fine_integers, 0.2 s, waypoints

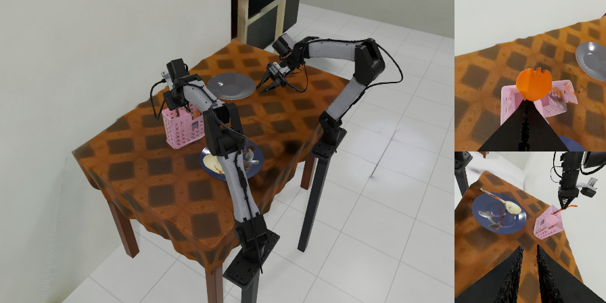R 276 -205 221, 38 80 -47, 85 -10 52, 24. L 521 13 196, 60 -36 -71, -45 -89 8, 1. Camera -258 837 983, 40 -61 -68, -84 -55 0
27608,-20481,22126,-15980,-19117,-14578,2391,52099,1294,19633,26345,-5763,10522,85

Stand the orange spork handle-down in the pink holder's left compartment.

27610,-20490,22100,-15975,-19129,-14559,2395,52450,1201,16891,26730,-5839,9888,0
